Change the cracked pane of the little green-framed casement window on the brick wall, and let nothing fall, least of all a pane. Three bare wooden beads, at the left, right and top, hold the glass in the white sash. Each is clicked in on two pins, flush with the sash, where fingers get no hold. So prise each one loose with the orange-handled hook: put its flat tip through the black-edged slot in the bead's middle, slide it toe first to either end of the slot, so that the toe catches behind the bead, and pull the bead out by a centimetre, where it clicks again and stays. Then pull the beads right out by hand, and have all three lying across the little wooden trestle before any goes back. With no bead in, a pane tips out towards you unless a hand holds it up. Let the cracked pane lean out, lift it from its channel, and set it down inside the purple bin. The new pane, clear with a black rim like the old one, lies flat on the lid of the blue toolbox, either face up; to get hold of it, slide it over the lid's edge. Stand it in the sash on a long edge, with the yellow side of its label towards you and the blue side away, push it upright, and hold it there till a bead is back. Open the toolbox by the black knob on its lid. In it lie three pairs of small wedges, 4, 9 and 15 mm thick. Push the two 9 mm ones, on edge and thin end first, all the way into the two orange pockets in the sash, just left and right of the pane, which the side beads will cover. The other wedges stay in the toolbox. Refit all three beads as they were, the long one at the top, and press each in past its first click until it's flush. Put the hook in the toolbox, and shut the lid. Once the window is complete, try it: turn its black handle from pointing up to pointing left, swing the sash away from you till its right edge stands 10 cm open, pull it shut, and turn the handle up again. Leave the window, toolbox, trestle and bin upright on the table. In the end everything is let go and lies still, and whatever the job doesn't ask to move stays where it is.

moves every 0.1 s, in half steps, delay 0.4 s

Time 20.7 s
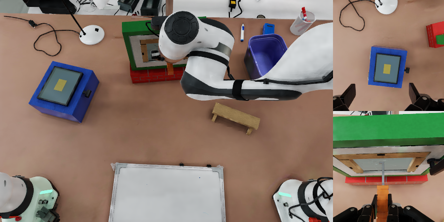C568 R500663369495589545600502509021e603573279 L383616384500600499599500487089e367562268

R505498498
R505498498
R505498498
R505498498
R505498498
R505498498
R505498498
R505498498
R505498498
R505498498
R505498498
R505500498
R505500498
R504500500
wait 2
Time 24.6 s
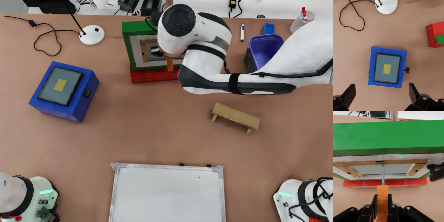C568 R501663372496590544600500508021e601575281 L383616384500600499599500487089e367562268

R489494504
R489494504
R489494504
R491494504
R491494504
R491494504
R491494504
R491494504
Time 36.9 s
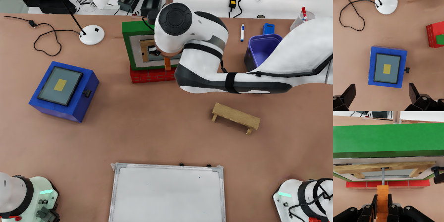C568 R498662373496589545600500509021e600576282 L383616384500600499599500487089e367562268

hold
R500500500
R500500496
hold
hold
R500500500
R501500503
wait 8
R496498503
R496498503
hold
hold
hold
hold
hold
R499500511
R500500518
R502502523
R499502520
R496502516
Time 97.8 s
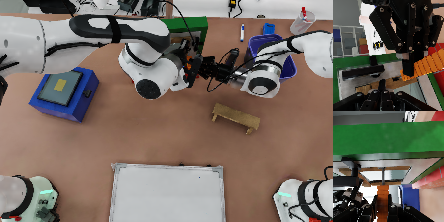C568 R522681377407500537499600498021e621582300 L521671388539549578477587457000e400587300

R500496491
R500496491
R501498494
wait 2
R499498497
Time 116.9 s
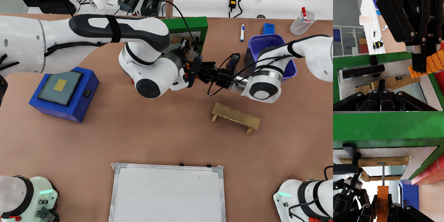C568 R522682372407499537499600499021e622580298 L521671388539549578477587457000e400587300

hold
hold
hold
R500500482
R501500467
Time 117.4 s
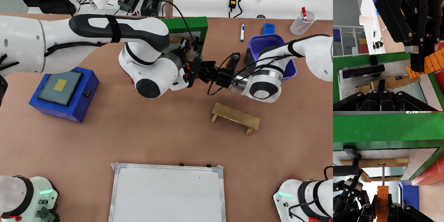C568 R522681373407499537499600499021e622580298 L521671388539549578477587457000e400587300

R504502437
R510500413
R513498419
R500494415510496494490 L492492489
R484492416516492490490 L487486478
R471492419517492488490 L482480469
R452498422521488486490 L464466455
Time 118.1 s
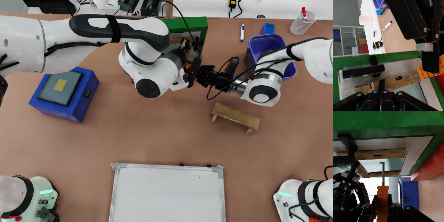C568 R521684365407500536498600497021e621580298 L521671388539549578477587457000e400587300

R439508425522486482490 L449454446
R427512430524484478490 L435446437
R444508450520488483490 L441454448
R444508459520486483490 L432452448
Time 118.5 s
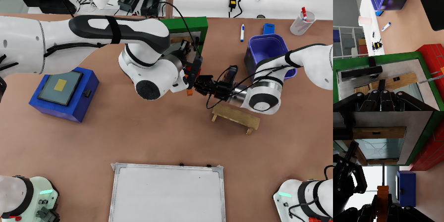C568 R517684355405501532502600502021e620578295 L521671385540549577476587457000e398585298

R445510466522486482490 L426450447
R441514466526484479490 L420448445
R440518468526480479490 L410442451498500499500
R441520471527478478490 L402436460
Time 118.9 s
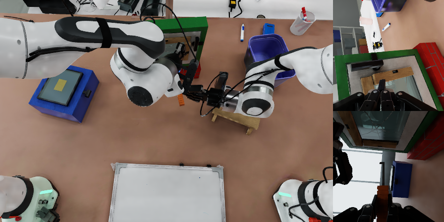C568 R508687347403506525509599511021e616578294 L515665378539549578476587457000e394578292

R444524472527476478490 L395432468
R461520480521482484490 L418446477
R463524484521482486490 L417446479498500499500
R466528488523480485490 L418446481
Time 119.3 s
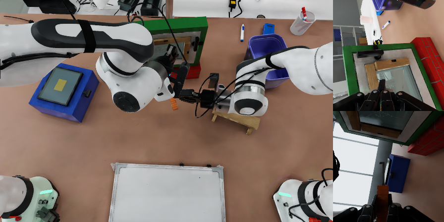C568 R500688343403513519518596521021e612578293 L505660372539550578476587457000e389571283

R463534488525476481490 L411442482496500498500
R469528491521480486490 L424448487
R468528493521480484490 L419446487
R468530493522480482490 L415446482499502502500
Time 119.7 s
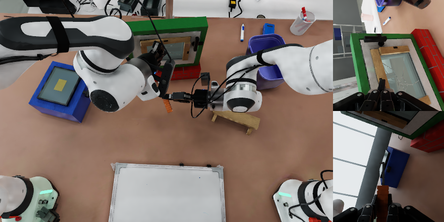C568 R495690341403520513523592531021e610578292 L494653369539550577476586456000e382565272

R468532493526478479490 L407444481
R471526495521482484490 L423450484
R471526495521480484490 L417452483
R472530497521478484490 L413456481499502502500
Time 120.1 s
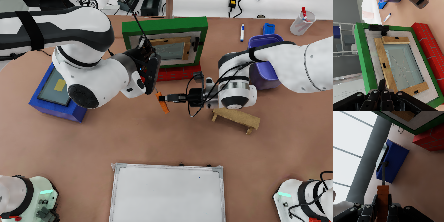C568 R491692340404526507527587540021e607580293 L484648369539551577477586454000e378563264

R471534499525476481490 L403458479
R478530500519482485490 L419464482
R475530501519482485490 L415468482
R476530499520480483490 L412474479501502503500
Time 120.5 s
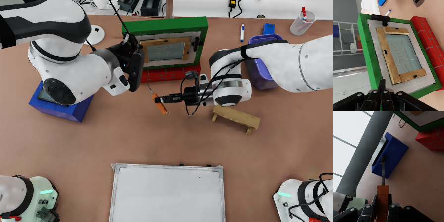C568 R487694339406533502530581550021e605581293 L473643368539552576477585453000e374561255

R473532500523478480490 L402480478
R477528502517482484490 L418480481
R475528501517482484490 L415486482501504503500
R477530502518480482490 L414492480
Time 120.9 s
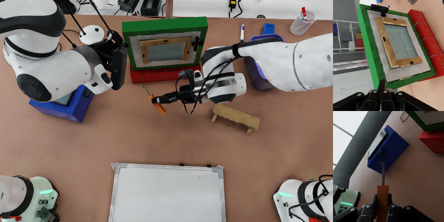C568 R484696340408540499531574560021e602582293 L462641367538554575477584451000e371561248

R476532504521478479490 L406500478
R479528503517484484490 L428496478
R476526504517484484490 L433498473499504497500
R477530502518482482490 L431502472
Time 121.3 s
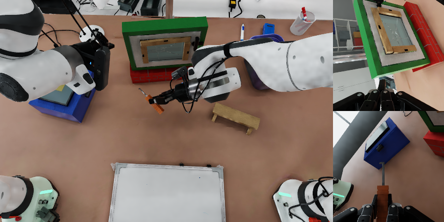C568 R481698340412547495532566568021e599584294 L449642367537555575474583451000e367561243

R476532504520478478490 L418508472498506499500
R479528503515482483490 L435502474
R476528504518484482490 L433504473
R476530504521482481490 L428504473
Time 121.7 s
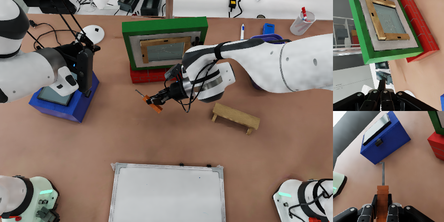C568 R479700341416554493531557576021e596585293 L438644366536556574474583450000e361561241

R475532505521480479490 L418508472499504497500
R479528503517484484490 L436502475
R473532505521480481490 L462494477502504496500
R471538508526476475490 L488486479504506497500
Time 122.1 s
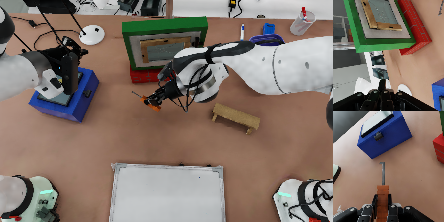C568 R476703342422561492529548583021e593587293 L426648365536558573473581449000e355562240

R466542510530470470490 L503484481504508497500
R459542511534470468490 L505484485504508497500
R455542509534468468490 L504486488504508500500
R454544511536468469490 L501486489504506497500
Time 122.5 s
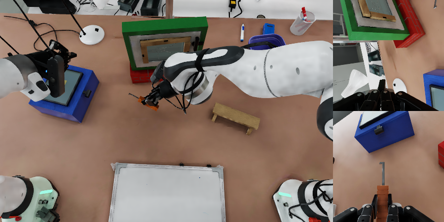C568 R473705343428569491525538589021e588589291 L418650363535559573475581447000e349563239

R456550512536468469490 L499488493
R459556515537468467490 L498494495
R469570513528474471490
R478576509520478478490
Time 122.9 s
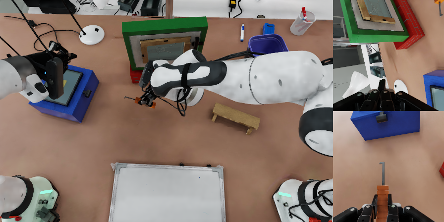C568 R468709344441580493516520597021e581593288 L418649362537558573473582449000e347563238

R486576506512484484490
R494560508508488488490
R497548510507490490490
R498538508506492492490
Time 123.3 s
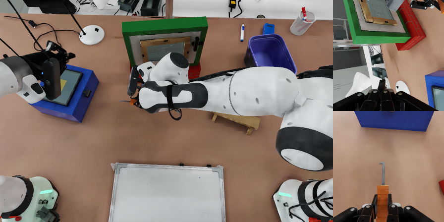C568 R463716345451587499506504600021e573599284 L418648361539557573474582450000e345564237

R500532504505492494490
R499530502505492494490
R500530500505492494490
R499530502506492496490
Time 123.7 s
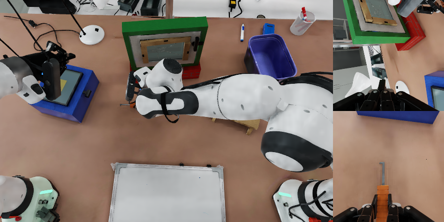C568 R462724346454589500504502600021e569605285 L418648361539557573474582450000e345564237

R499530502506492496490
R499530502506492496490
R498522499506492496490
R496516498506492496490
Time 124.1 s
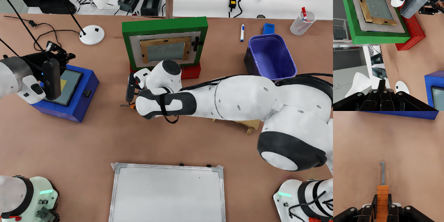C568 R462727346454589499504503600021e568607285 L418648361539557573474582450000e345564237

R496512498505492498490
R496508498505492498490
R496508498505492498490
R497508496504492497490
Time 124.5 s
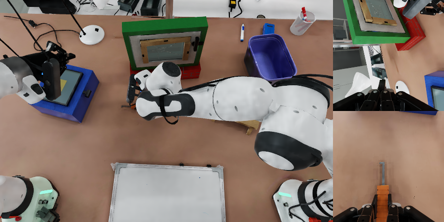C568 R463729347455589500504502600021e568608286 L418648361539557573474582450000e345564237

R497508496504492497490
R496508498504494497490
R500506500
R501504503
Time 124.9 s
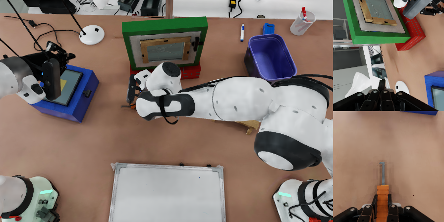C568 R462729347455589500503502600021e567609286 L418648361539557573474582450000e345564237

R504502502
R504502502 L501498503
R504502500 L501496503
R504502500 L501496503
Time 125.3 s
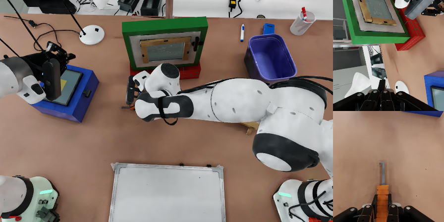C568 R461730346455589500501500600021e567609285 L418648361538557572473582449000e345564237

R503502499
R504502497
R504502497
R504502497
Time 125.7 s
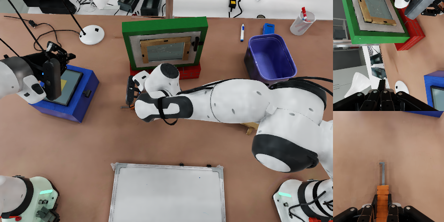C568 R462730347455589501500499600021e567609285 L418648362538557573473582449000e345564238

hold
hold
R504502497
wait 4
R503502499498500499524
R503502499498500499524
R503502499498500499524
R499498502500502500516
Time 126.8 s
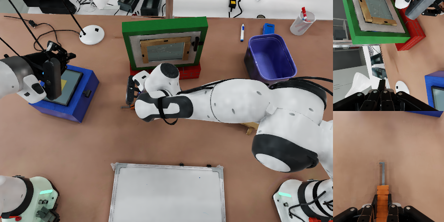C568 R462730347455590501500499600021e567610285 L418648362538557573473582450000e345564238

R496494504
R496492504
R496492504
R496492504
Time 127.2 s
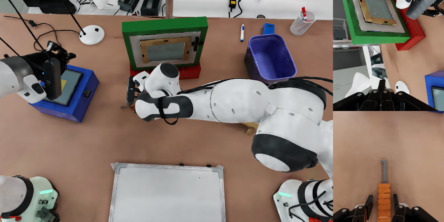C568 R463731346457590499500501600044e567610285 L418648362538557573473582450000e345564238

R496492504
R496492504
R496494503
R497494501
R498496499
hold
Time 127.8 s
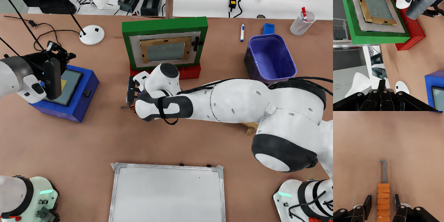C568 R462731346456590500501501600044e567610285 L418648362538557573473582450000e345564238

R502460496
R502420496
R508384493501498498500
R520362483501496494500
R545354469505494489500
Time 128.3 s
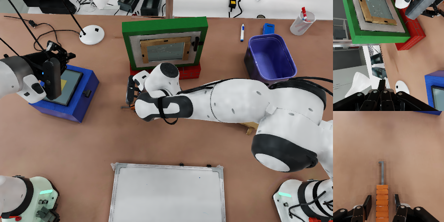C568 R462730347456590500501500600044e567608285 L418648362538557573474582449000e345564238

R565356459510492485500
R583362450514492480500
R596368443518490478500
R605374441518492478500e594384424
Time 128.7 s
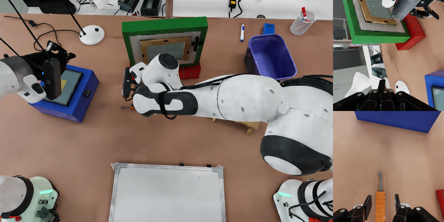C568 R460712349455589503500497600044e570600281 L418648362538557573473582450000e345564238

R611378439520492478500e605390427
R622384440519492480500
R630390442520494483500
R635396440520494483500
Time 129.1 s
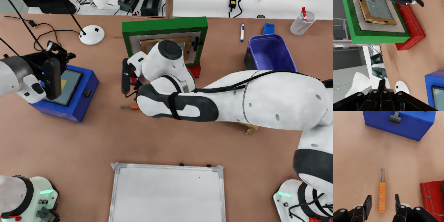C568 R469690345463592512495486599044e579585271 L418648362538557573473582450000e345564238

R639402437519494485500
R643410433520494487500
R646416432520496492500
R639434442520496492500
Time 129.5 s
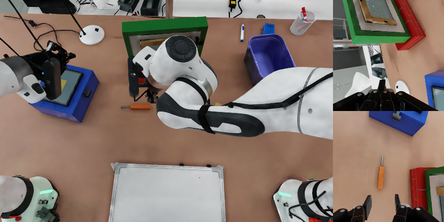C568 R484672340472593524491473596044e595571262 L418648362538557573473582450000e345564238

R630450449519498494500
R616464460519498494500
R600482487528504489500
R590496516535510484500
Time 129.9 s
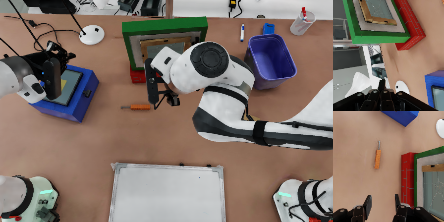C568 R502658334477590536487460591044e615563257 L418648362538557573473582450000e345564238

R572512549538516481500
R555524570539518479500
R539530584542518478500
R524534595544518479500
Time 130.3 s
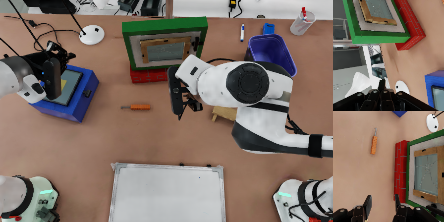C568 R517653332481585550487447584044e630561254 L418648362538557573473582450000e345564238

R507534597546516483500
R494528602549514486500
R480520604551508492500
R473514603552506495500
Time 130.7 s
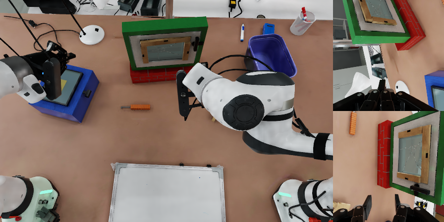C568 R526656343493572569488431571044e628561253 L418648362538557573473582449000e345564238

R464512600549500500500
R455512594550496503500
R444514586547488508500
R435516577547484510500
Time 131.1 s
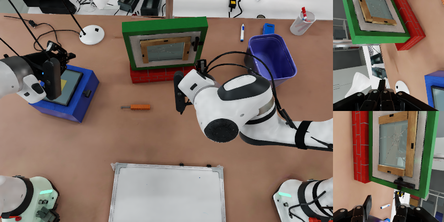C568 R526658357498552586489415551044e617562256 L418648362538557573473582449000e345564238

R429520565538482512500
R435520555532482512500
R441518547526482511500
R461512534517490506500e458526531
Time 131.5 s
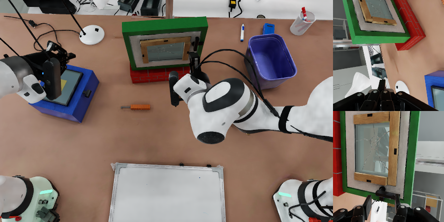C568 R520659368491528596491404527044e605566261 L418648362538557573473582449000e345564238

R470510530513492504500e469524527
R473506527512492504500
R474506525512492504500
R476508522512494504500
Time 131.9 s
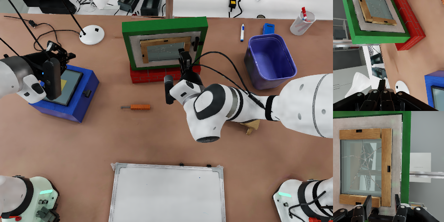C568 R511662374479513597496401512044e597570264 L418648362538557573473582449000e345564238

R477510520512496504500
R476512517512496504500
R478514518510494503500
R479514519508496502500
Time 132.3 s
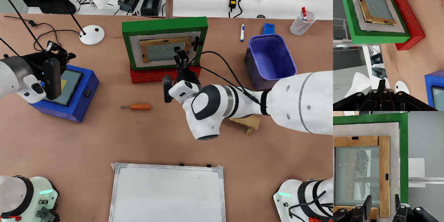C568 R507661376474507596498400507044e594572267 L418648362538557573473582449000e345564238

R488510516506498501500
R492508516
R496506513
R498506513
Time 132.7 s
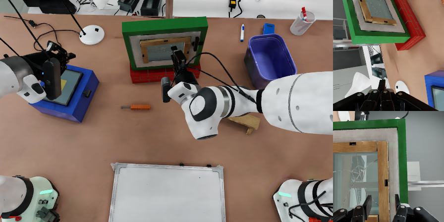C568 R504662377470502595501400503044e591574268 L418648362538557573473582449000e345564238

R501506512
R501506512
R499506511
R498506508
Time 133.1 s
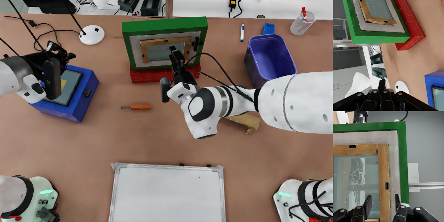C568 R503662378470501595501400501044e590575268 L418648362538557573473582449000e345564238

R496504503
hold
hold
R501496498
R503496499
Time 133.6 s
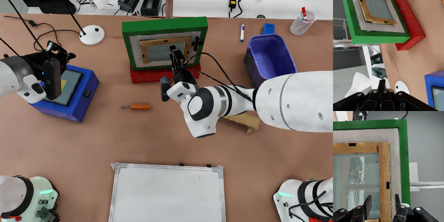C568 R504663379470500596501400501044e589576269 L418648362538557573474582449000e345564238

R503496499
R501496516
R501494530
R498496539
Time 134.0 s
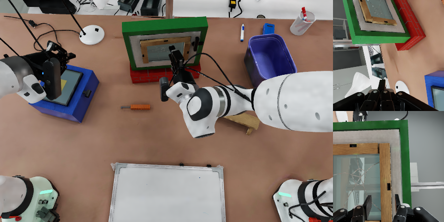C568 R503663379470500596501400500044e589576270 L418648362538557573474582449000e345564238

R496500534
R494508530
R492510525
R490510524496498496500
R491510522496498496500
R493510523
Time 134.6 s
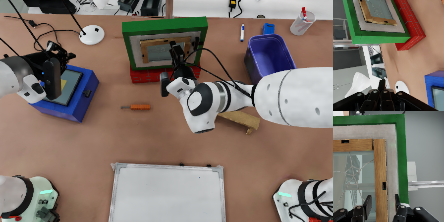C568 R504661384471499596502400499044e589577271 L418648362538557573474582449000e345564238

R495508524
R494510521
R494510517
R495510511
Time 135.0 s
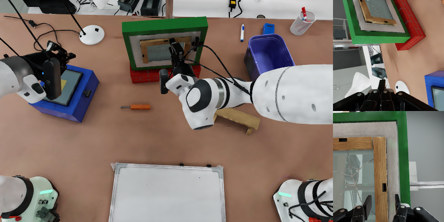C568 R503662387471499596501400500044e588578272 L418648362538557573474582449000e345564238

R495510506
R496508504
R496508504
R496508504
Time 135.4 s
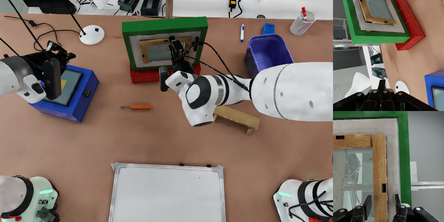C568 R503662389471499596501400500044e588578273 L418648362538557573474582449000e345564238

R496506503
R497504501
R496502498
R496500498
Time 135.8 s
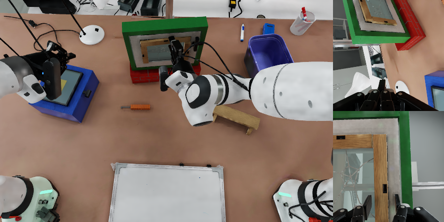C568 R503662389471500596501400500044e587578273 L418648362538557573474582449000e345564238

R497500496
hold
hold
hold
